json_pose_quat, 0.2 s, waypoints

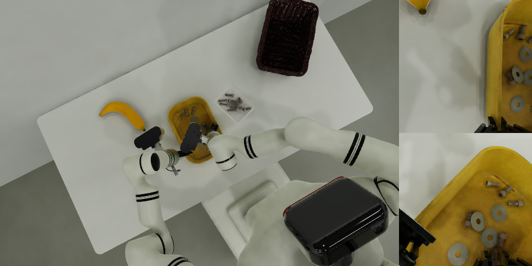R 346 36 24, 30 -8 -95, 54 -81 24, 21. L 318 158 49, -7 -29 -95, -8 -95 29, 9. Camera 273 122 1007, 9 -5 -99, -53 -85 0
{"right": {"position": [0.346, 0.036, 0.024], "rotation": [0.083, 0.941, 0.297, 0.135], "gripper": 0.021}, "left": {"position": [0.318, 0.158, 0.049], "rotation": [0.147, 0.988, -0.045, -0.031], "gripper": 0.009}}

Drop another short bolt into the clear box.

{"right": {"position": [0.347, 0.037, 0.022], "rotation": [0.085, 0.941, 0.299, 0.130], "gripper": 0.020}, "left": {"position": [0.317, 0.159, 0.049], "rotation": [0.151, 0.987, -0.042, -0.029], "gripper": 0.005}}
